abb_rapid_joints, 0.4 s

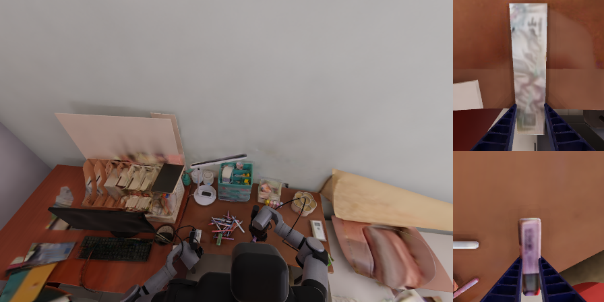R joints -60 -35 54 -84 -62 88 5, 374 -107 49, 0 0 -100, -66 -75 0, 22. L joints -1 49 -25 -124 24 76 46, 295 266 8, 37 1 -93, 2 -100 0, 38. Camera -53 59 1300, 68 3 -73, 6 -100 1
T_ROB_R: MoveAbsJ [-59.7,-34.8,53.6,-83.5,-62.2,87.8,5.4], vmax, fine, tool0;
T_ROB_R: g_MoveTo 21.5;
T_ROB_L: MoveAbsJ [-1.0,48.7,-24.8,-123.8,23.5,75.5,45.5], vmax, fine, tool0;
T_ROB_L: g_MoveTo 38.0;

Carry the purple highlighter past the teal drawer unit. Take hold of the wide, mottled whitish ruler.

T_ROB_R: MoveAbsJ [-58.0,-45.0,51.8,-77.0,-67.9,83.6,-21.9], vmax, fine, tool0;
T_ROB_R: g_MoveTo 0.0;
T_ROB_L: MoveAbsJ [5.0,49.5,-26.2,-128.4,19.6,73.2,44.4], vmax, fine, tool0;
T_ROB_L: g_MoveTo 65.9;
